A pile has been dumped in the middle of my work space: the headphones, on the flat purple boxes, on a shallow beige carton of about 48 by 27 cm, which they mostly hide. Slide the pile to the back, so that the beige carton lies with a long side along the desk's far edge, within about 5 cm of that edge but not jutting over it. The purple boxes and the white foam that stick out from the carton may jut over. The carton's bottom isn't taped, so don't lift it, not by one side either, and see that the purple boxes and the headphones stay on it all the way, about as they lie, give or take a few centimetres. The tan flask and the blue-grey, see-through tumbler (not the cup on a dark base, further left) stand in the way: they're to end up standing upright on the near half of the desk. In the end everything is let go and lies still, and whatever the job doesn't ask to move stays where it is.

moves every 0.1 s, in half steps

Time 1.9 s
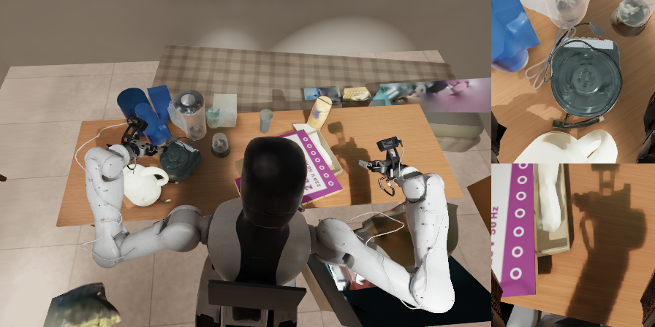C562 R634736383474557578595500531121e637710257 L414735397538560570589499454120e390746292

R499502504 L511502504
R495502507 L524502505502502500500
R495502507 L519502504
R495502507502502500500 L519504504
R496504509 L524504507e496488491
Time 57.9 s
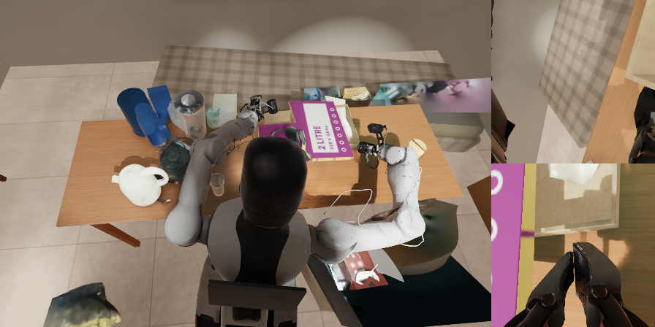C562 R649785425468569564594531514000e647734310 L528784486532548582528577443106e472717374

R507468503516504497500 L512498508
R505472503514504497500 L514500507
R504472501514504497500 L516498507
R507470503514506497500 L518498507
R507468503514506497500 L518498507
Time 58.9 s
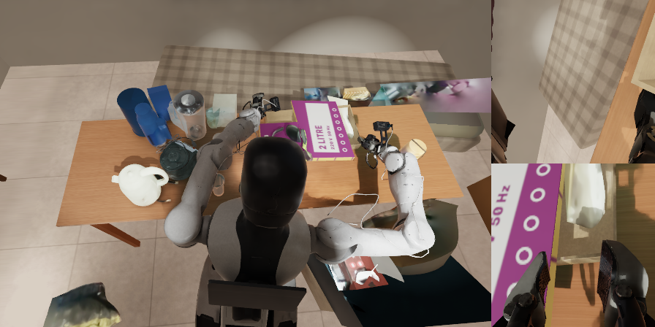C562 R649770428476552582597522515049e649729299 L531784490532548582529577444106e477724372

R504474501513506493540 L510500500
R507472503513506493540 L510500498
R506470501513506493540 L509500496
R506472501513506493534 L507500496
R504476501513506493520 L507500496
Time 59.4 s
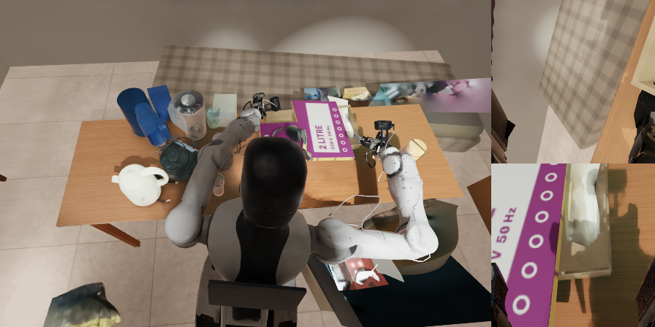C562 R649763429482543588598515513113e649728295 L531784490532548582529578444106e477725372

R506478501511506494507 L507500496
R506480501509506494500 L505500497
R506480501509506494500 L505500497
R504482501507504494500 L504500499
R506486501505504495500
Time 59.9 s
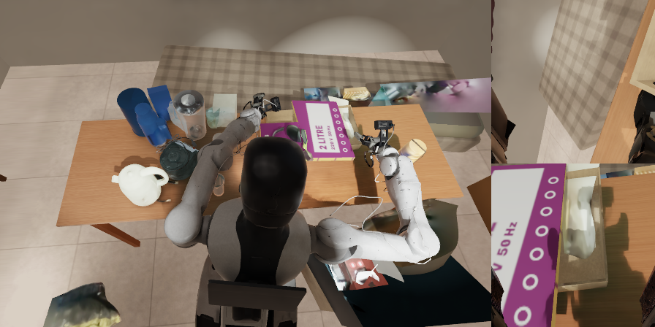C562 R649758430487536593599509510119e649727293 L532784490532548582529577444105e477725372

R506484501507504496500
R506484501507504496500
R508488498505506495500
R506490499503506495500
R504490499504504497500
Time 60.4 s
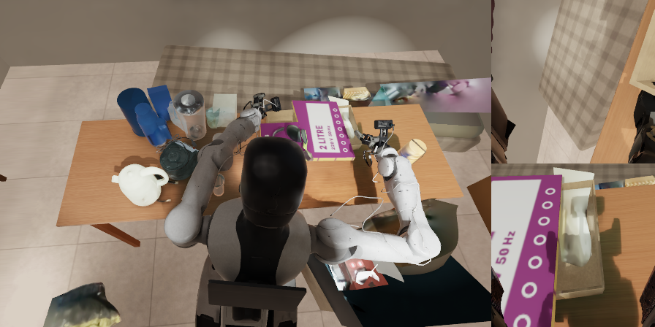C562 R649755430491531595600506508119e649726292 L532784490533548582529577444105e478725372

R506488501505504497500
R508488500505504497500
R506490499505504495500
R506490499505504495500
R506492499
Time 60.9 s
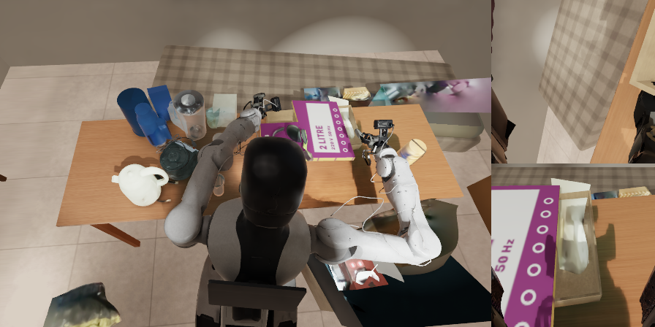C562 R649753431494527596600502506119e649726291 L532784490533548582529577444105e478725372

R508492498502504498500
R508488500504504497500
R506486501505504497500
R506486501505504497500
R506492499
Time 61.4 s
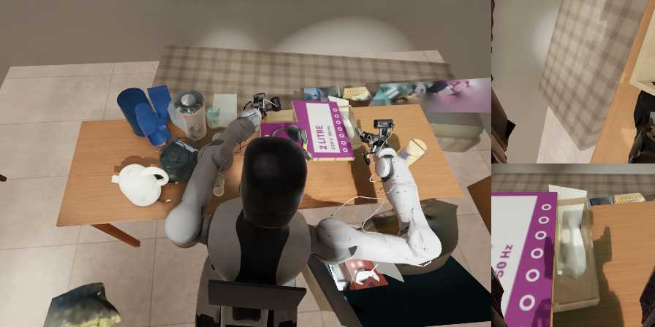C562 R650751431496524597600501504119e649726291 L532784490533548582529577444105e478725372

R506496499
R508498498
R506498499
R506498499
R506498499
R506498499
R504498499
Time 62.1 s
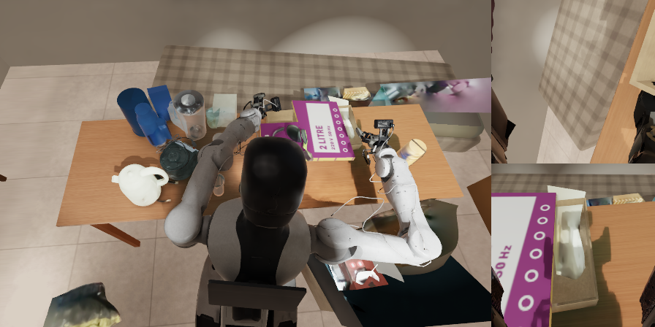C562 R650750431497524597600500504119e649726291 L532784490533548582529577444105e477725372

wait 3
L493490497
L487480497
L489480498
L488476500502498498500
L485474497
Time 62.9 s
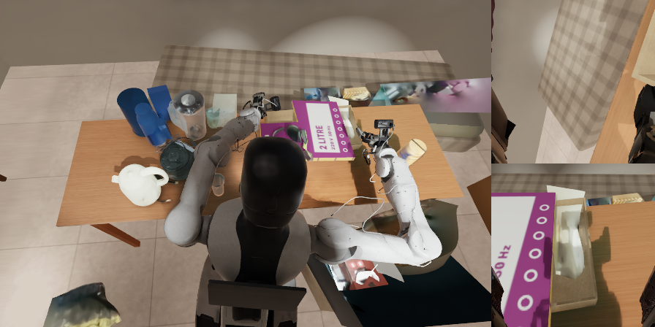C562 R650750431497524597600500503119e649726291 L531782488533548581529577443105e475720373

L481468496499498496500
L480466494
L480468494500496498500
L482468493500496498500
L485480499
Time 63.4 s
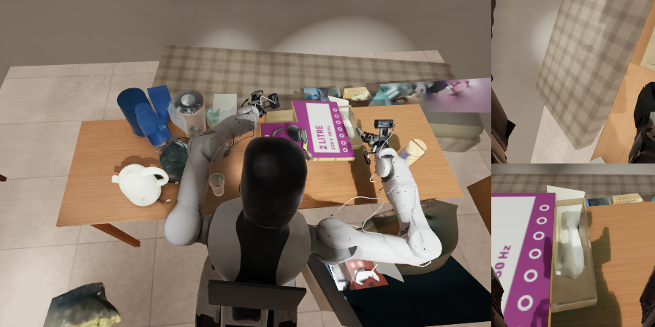C562 R650750431497524597600500503119e649726291 L529775486534547581532575442105e470710374

L485478499500496498514
L486476493499494496514
L486468491499494494510
L488468490499496494500
L486468491499496496500e490462492
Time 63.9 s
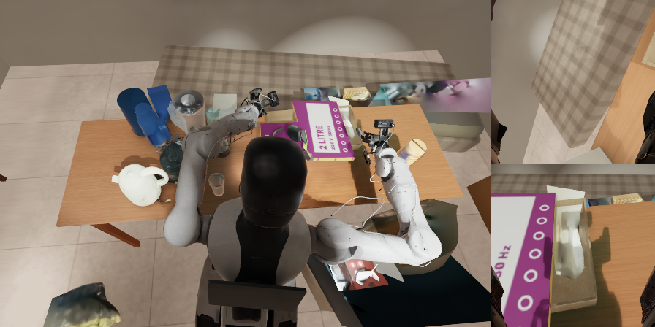C562 R650750431497524597600500503119e649726291 L528769483534547581538572442119e466703373

L486468491499496496500e490464492
L486468491500496498500
L486472493499494496500
L488472492499494496500
L488472490497496495500
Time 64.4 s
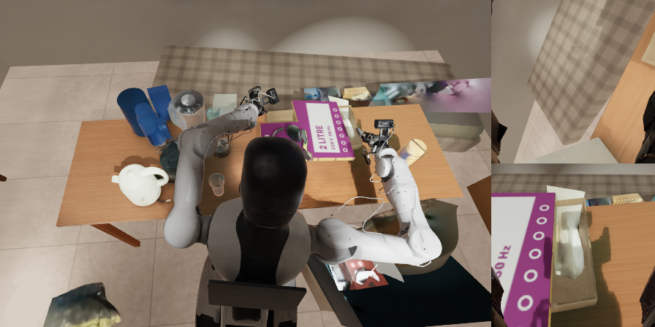C562 R650750431497524597600500503119e649726291 L527763480534547581542570442119e464696371

L487468488499496494500
L486468491499496496500
L489470488497496496500
L488470490499494494500
L488468490499494494500
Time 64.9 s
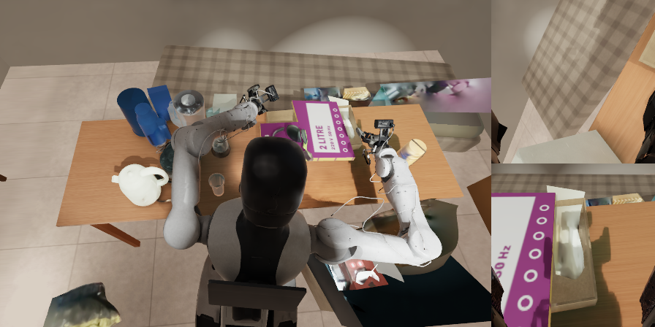C562 R650750431497524597600500503119e649726291 L526757476534547581547567442119e460691370

L488478492
L489476494500496498500
L488474490499496496500
L488472490499496496500
L489482496
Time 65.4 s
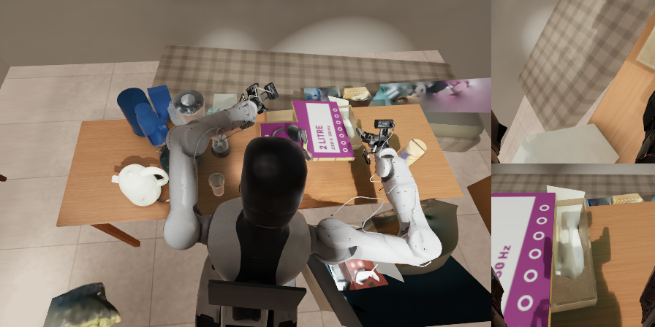C562 R650750431497524597600500503119e649726291 L526751473534547581550564442119e457687368

L490492502
L491496504
L491496504
L491496504
L491496504
L493498504
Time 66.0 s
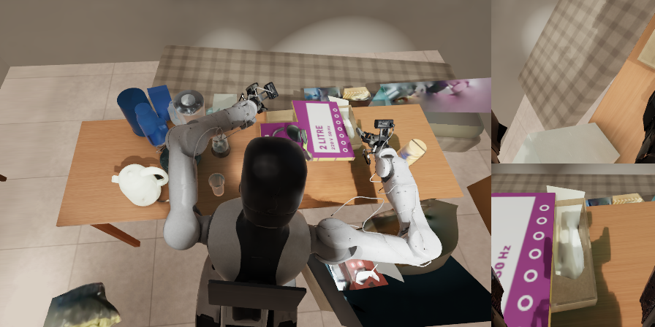C562 R650750431497524597600500503119e649726291 L525751473533547582551564442119e457686368

L496498501
hold
hold
hold
hold
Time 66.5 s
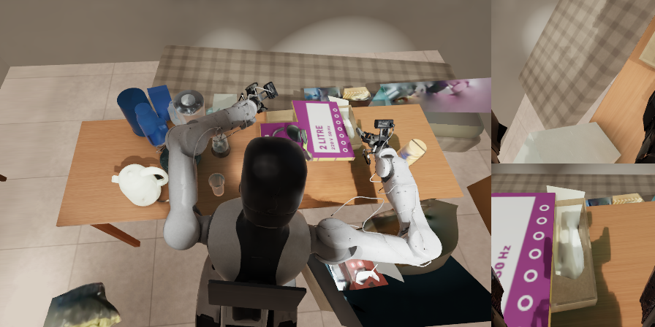C562 R650750431497524597600500503119e649726291 L525750473533547582551564442119e457686367

hold
hold
hold
hold
hold
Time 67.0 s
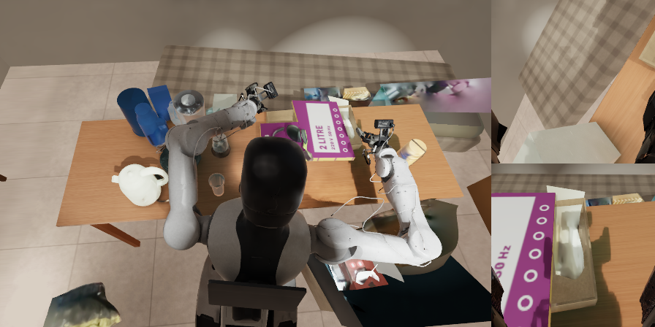C562 R650750431497524597600500503119e649726291 L524750473533547582551564442119e457686367

hold
hold
hold
hold
hold
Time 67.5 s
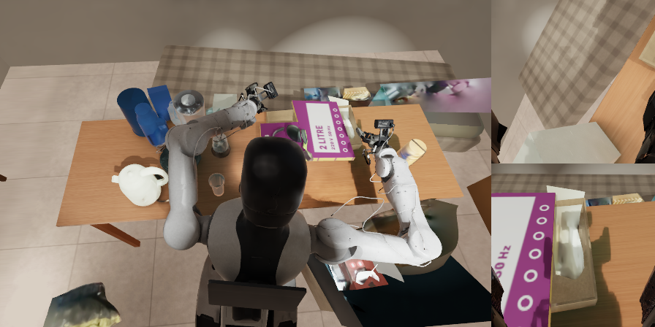C562 R650750431497524597600500503119e649726291 L524750473533547582551564442119e457686367

done
